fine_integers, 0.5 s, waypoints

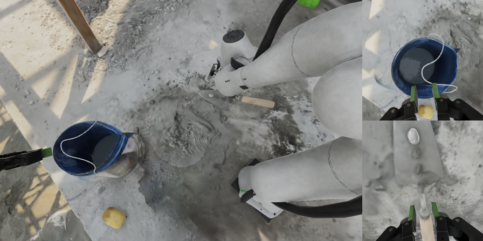R 337 -477 86, -24 -13 -96, 46 -89 0, 32. L 528 217 368, 9 -49 -87, -64 -70 33, 29. Camera 199 3 876, 25 -24 -94, -69 -73 0
33652,-47705,8648,29571,7264,-4126,3193,52826,21682,36776,25162,-8828,3535,2912

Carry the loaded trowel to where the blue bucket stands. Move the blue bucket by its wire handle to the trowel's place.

33593,-47680,8717,29563,7242,-4200,3198,53400,21416,36576,24949,-9099,3329,2877
